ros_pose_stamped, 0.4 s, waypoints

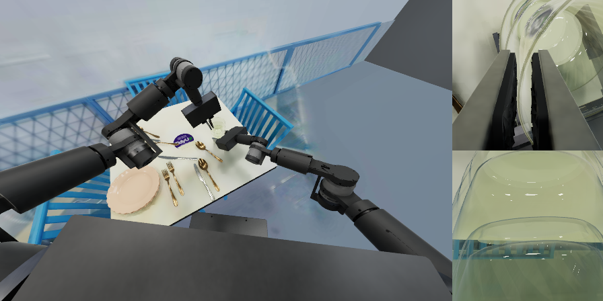R 642 99 39, 51 67 -54, -79 61 0, 71. L 619 135 137, 15 -20 -97, 60 -76 25, 5. Base. Head 6 54. Camera 152 8 609, 56 6 -82, 10 -99 0
right_pose: {position: {x: 0.6417, y: 0.0990, z: 0.0393}, orientation: {x: -0.389, y: 0.787, z: 0.212, w: 0.430}}
right_gripper: {position: 0.0712}
left_pose: {position: {x: 0.6189, y: 0.1353, z: 0.1375}, orientation: {x: 0.938, y: 0.323, z: 0.038, w: 0.122}}
left_gripper: {position: 0.0052}
base: {forward: 0.0000, left: 0.0000, turn_left: 0.000}
head: {pan: 0.100, tilt: 0.950}

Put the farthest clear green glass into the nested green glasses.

right_pose: {position: {x: 0.6417, y: 0.0982, z: 0.0383}, orientation: {x: -0.388, y: 0.787, z: 0.213, w: 0.429}}
right_gripper: {position: 0.0649}
left_pose: {position: {x: 0.6191, y: 0.1352, z: 0.1332}, orientation: {x: 0.938, y: 0.321, z: 0.036, w: 0.122}}
left_gripper: {position: 0.0004}
base: {forward: 0.0000, left: 0.0000, turn_left: -0.001}
head: {pan: 0.100, tilt: 0.947}
